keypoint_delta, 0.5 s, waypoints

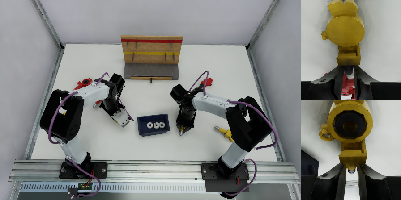R 152 919 363, 0 100 2, 95 0 -32, 17. L -202 918 468, -1 100 1, -70 0 -72, 17. Camera 938, 0 87 50, 100 0 0

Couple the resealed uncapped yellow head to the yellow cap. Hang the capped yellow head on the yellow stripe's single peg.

R502475498512499497480500508 L500475500515501511491501486
